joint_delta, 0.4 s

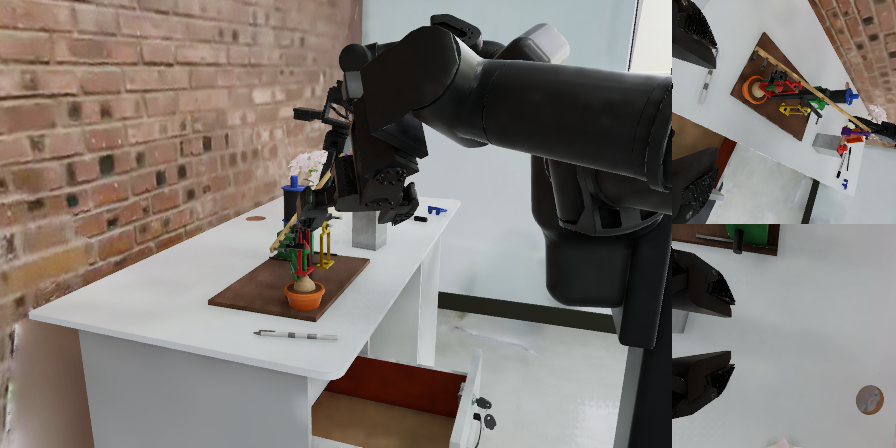R joints 47 -149 -32 -59 -141 67 -5, 569 -340 121, 24 2 -97, 10 -100 0, 39. L joints 99 61 123 -144 87 37 -41, 305 238 210, 40 -68 -61, -86 -50 1, 82. Camera 55 958 423, 34 -90 -27, -94 -35 0

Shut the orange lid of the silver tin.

R454520506455469510461501 L500500500500500500500499
